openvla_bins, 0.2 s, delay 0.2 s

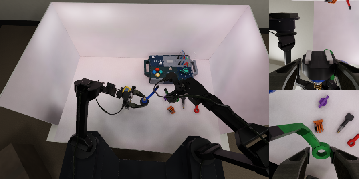R 234 50 747, 5 37 93, 88 -46 13, 33. L 55 74 824, 95 29 -13, 32 -86 40, 51. Camera 922, -1 -42 -91

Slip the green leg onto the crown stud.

87 126 125 112 129 116 80 128 128 128 128 128 128 149
